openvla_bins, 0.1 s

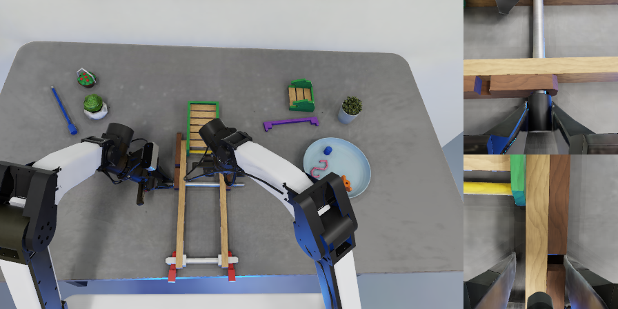R -25 47 920, -11 25 96, 99 0 11, 40. L -177 77 885, 64 37 68, 2 87 -49, 20. Camera 842, 8 -48 -88

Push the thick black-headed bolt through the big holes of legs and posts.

128 128 128 128 128 128 116 129 128 128 128 128 128 0
